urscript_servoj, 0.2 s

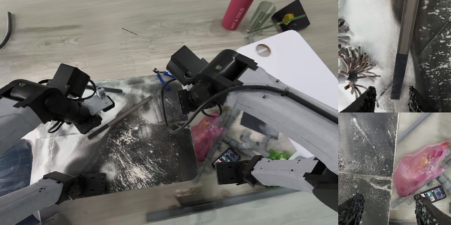R joints 42 94 79 -69 5 32, 242 -110 132, 13 -1 -99, 17 -99 3, 52. L joints -20 80 55 -62 1 31, 218 231 81, 3 -3 -100, -78 -63 0, 34. Camera 85 -6 609, 27 -5 -96, -7 -100 4
servoj([0.7351, 1.6390, 1.3790, -1.2105, 0.0952, 0.5556]) # right
rq_move(114) # right
servoj([-0.3416, 1.4003, 0.9530, -1.0791, 0.0155, 0.5420]) # left
rq_move(164) # left

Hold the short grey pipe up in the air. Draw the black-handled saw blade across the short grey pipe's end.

servoj([0.8602, 1.8734, 1.5027, -1.1611, 0.0452, 0.7013]) # right
rq_move(135) # right
servoj([-0.4011, 1.4594, 0.9182, -1.0264, -0.0008, 0.5953]) # left
rq_move(165) # left
